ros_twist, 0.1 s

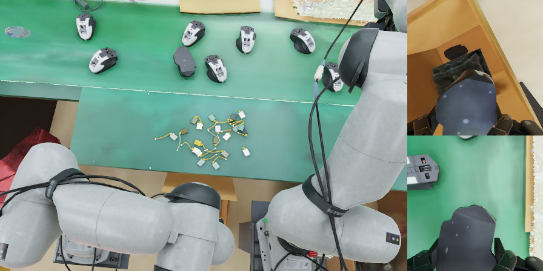R 669 -605 122, 1 1 -100, 100 -9 1, 72. L 20 -3 -300, 14 8 -99, -88 46 -9, 73. Camera -28 -47 975, 31 2 -95, 8 -100 0

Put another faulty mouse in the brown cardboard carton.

right_twist: {linear: {x: -0.001, y: -0.004, z: -0.003}, angular: {x: -0.02, y: 0.04, z: 0.00}}
right_gripper: {position: 0.045}
left_twist: {linear: {x: 0.000, y: 0.001, z: 0.005}, angular: {x: -0.04, y: 0.00, z: 0.02}}
left_gripper: {position: 0.045}
